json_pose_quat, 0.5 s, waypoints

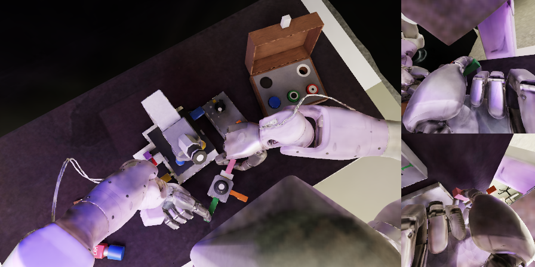R 279 -82 79, -18 24 -95, -83 -55 2, 13, tips -52 -84 193, -47 -101 192, -28 -76 100, -9 -79 93, 10 -87 83. L 195 50 84, -94 -33 -6, 1 15 -99, 20, tips -47 82 195, -47 111 195, -23 75 103, -3 77 97, 16 85 87. Camera 247 38 952, 17 -11 -98, -54 -84 0
{"right": {"position": [0.279, -0.082, 0.079], "rotation": [0.064, -0.870, 0.469, 0.137], "gripper": 0.013, "thumb": [-0.052, -0.084, 0.193], "index": [-0.047, -0.101, 0.192], "middle": [-0.028, -0.076, 0.100], "ring": [-0.009, -0.079, 0.093], "little": [0.010, -0.087, 0.083]}, "left": {"position": [0.195, 0.050, 0.084], "rotation": [0.436, -0.378, -0.620, 0.531], "gripper": 0.020, "thumb": [-0.047, 0.082, 0.195], "index": [-0.047, 0.111, 0.195], "middle": [-0.023, 0.075, 0.103], "ring": [-0.003, 0.077, 0.097], "little": [0.016, 0.085, 0.087]}}

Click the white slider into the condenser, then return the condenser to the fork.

{"right": {"position": [0.274, -0.074, 0.079], "rotation": [0.065, -0.871, 0.468, 0.138], "gripper": 0.000}, "left": {"position": [0.195, 0.049, 0.085], "rotation": [0.435, -0.379, -0.620, 0.532], "gripper": 0.005, "thumb": [-0.047, 0.081, 0.195]}}
